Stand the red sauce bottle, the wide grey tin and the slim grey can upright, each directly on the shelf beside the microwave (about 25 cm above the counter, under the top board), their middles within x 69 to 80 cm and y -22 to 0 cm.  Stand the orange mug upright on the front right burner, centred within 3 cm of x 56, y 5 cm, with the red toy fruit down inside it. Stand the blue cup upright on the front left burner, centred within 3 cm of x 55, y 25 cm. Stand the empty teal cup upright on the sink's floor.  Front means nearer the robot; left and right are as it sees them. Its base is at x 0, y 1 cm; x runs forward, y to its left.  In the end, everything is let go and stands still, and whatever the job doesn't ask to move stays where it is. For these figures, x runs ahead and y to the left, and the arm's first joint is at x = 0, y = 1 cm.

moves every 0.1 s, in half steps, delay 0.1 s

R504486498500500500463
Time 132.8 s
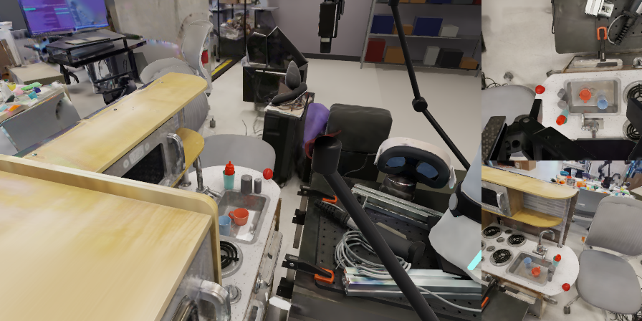C531 R547536431511598516464519409088e641463354

R506472494498500500463
R504452496496498500467
R500434498494496500476
R494452508490494500486
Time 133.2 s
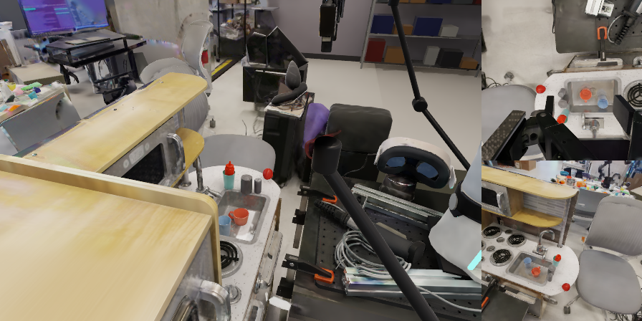C531 R547534431511598516463519409060e641463355

R486478516486492500500
R482528526472486500500
R478566536462480500500
R474590542450474506500
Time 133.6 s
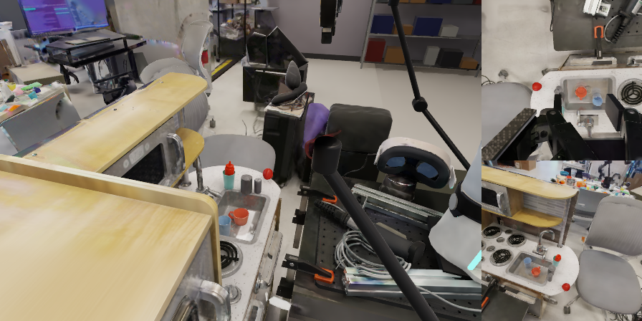C531 R547532433509599511466513407050e639462357

R468600550442470512500
R466600550440470518500
R464596552440470522500
R462594554446474528500
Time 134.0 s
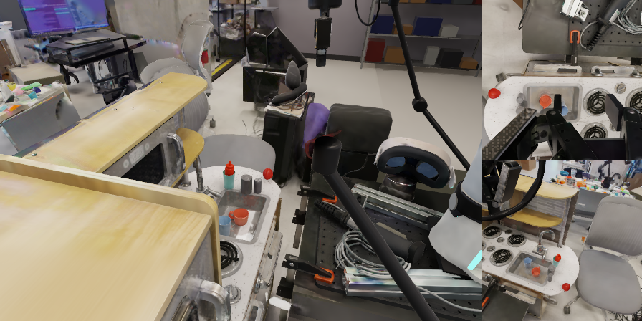C531 R545548437504598482479483404050e628459367

R460592554448476532500
R462596554454480536500
R464598554456482540500
R468604556462486544500
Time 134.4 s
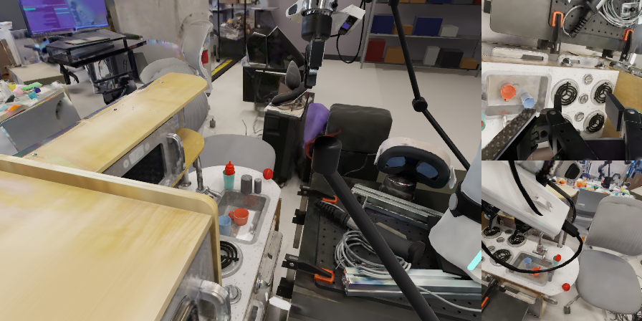C531 R541563443491590457493456410050e612460379

R470610560466492548500
R472618564474498552500
R472624566480502556500
R470630568492508556500
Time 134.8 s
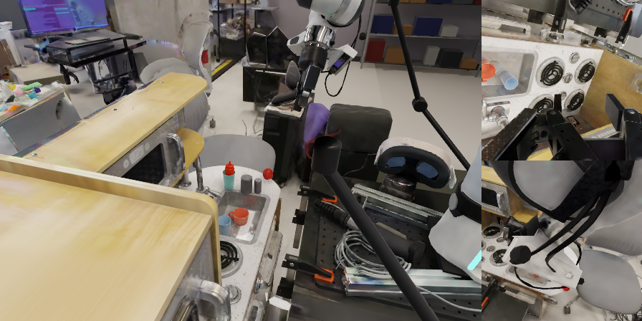C531 R538581449471577443506442419050e596467392

R468632568502512556500
R464634568516516552500
R464638572528520546500
R466636570540522538500
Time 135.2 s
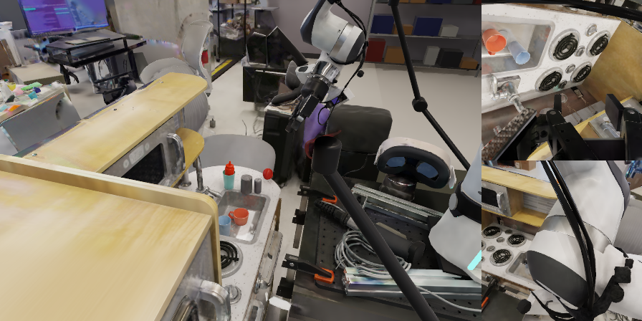C531 R535599457450566445515443419050e587476404

R468634564548522532500
R472630558556520522500
R476626554560520516500
R478626554558516508500
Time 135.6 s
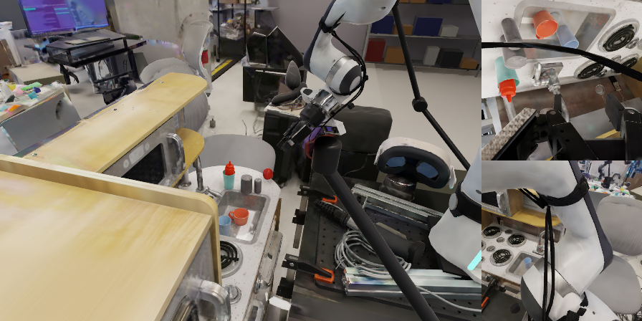C531 R529623467431566469511468406050e581486413

R480628554554514502500
R482620550542508498500
R482612552534506498500
R478590546524502498500
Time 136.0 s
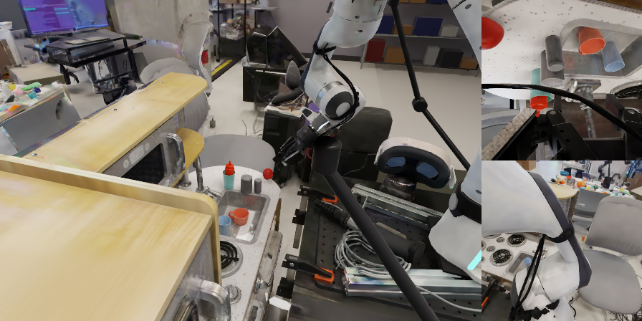C531 R527641472429570491504491401050e575494417

R476572540518502498500
R476552530512500500500
R474538524510500500500
R480522520508500500500e482526502
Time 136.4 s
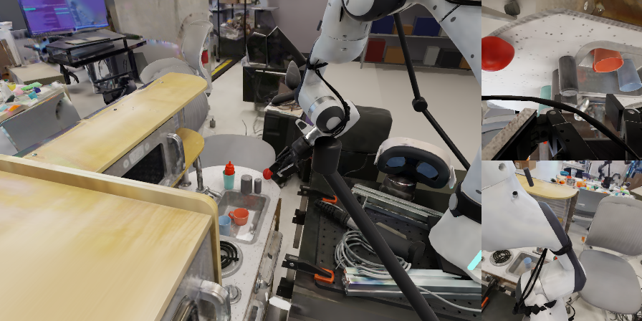C531 R524651475429571495503496400050e571503420

R486512520508500500500e486518500
R492506518508500500500
R496502516506500500500
R498502516506500500500
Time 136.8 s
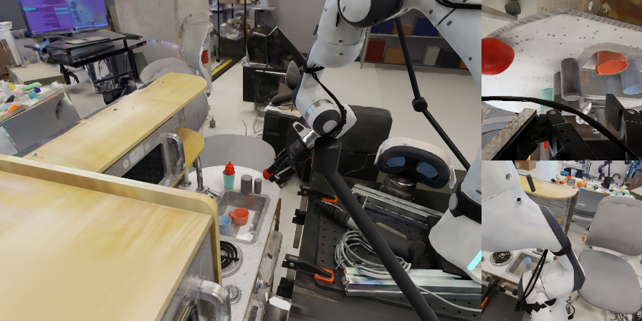C531 R522653475429571496503497400050e569505420

R498502516506500500500
R498502512
R498502508
R498502502
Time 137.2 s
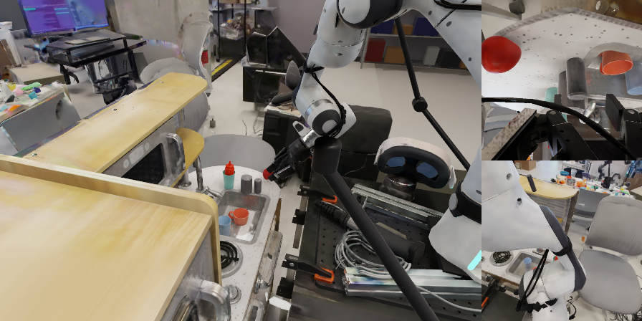C531 R522653477429571497503499400050e569505420

hold
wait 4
R494504502
R486510506
R472524504
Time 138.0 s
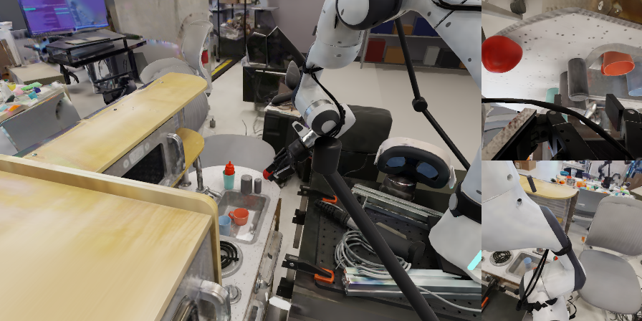C531 R522654477429571498503500400050e568506420

R460540502
R454548498
R452552498e464554494
R458546498e466548492
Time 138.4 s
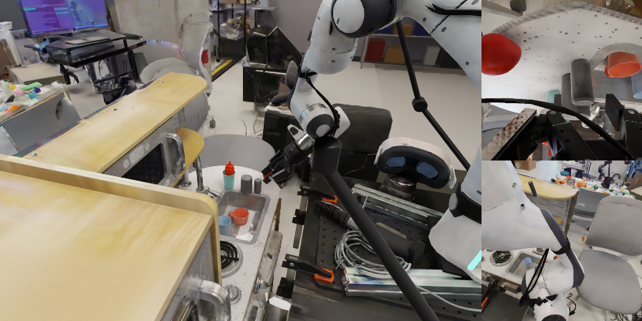C531 R517657478429570498503501400050e566510420

R466538500
R476528502
R484520504
R492514506
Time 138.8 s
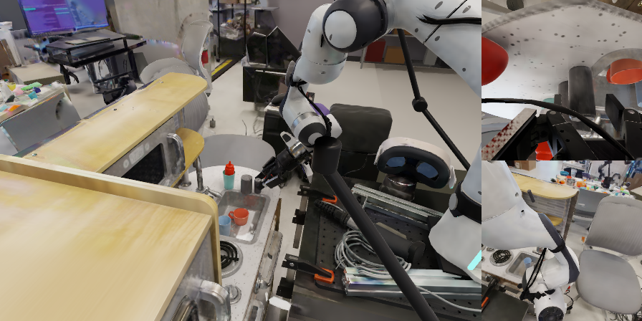C531 R512663476429570498505501400050e562515419

R496510506
R498506504e486510490
R498504502e486508490
hold
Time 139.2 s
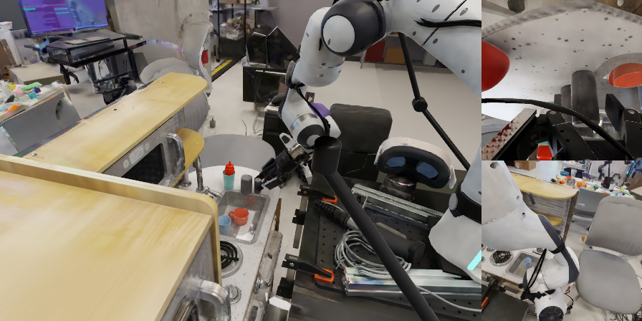C531 R512664477429571498504502400050e561517419

R494500496494502500500
R494500498494502502460
R496498500496502502460
R498498500496502502460
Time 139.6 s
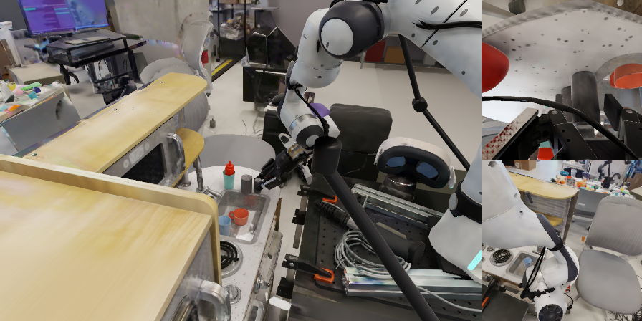C531 R511664477430571498503501400042e560518418

R500500498498500502462
R500500498498500500472
R500500498500500500473
R500500498500500500473
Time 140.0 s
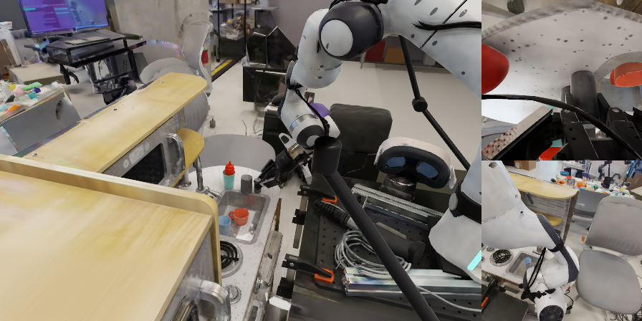C531 R511664477429571498503500400027e560518418

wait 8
R504486496
R508470492
R508438492
R508404490
R510364490500496500490
R514338488
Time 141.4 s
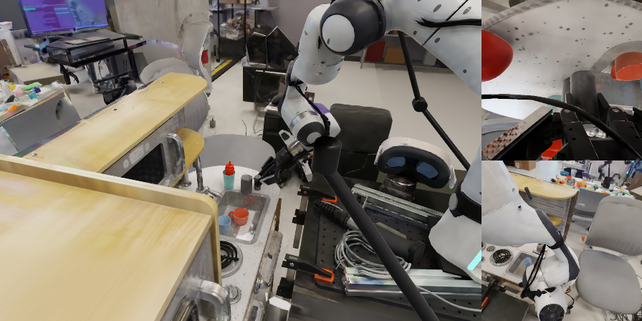C531 R511661478429571499502501400027e560516417

R514320484498492500490e544358442
R512312480498490500490e554356436
R482312468496488498490
R454316458496486500490
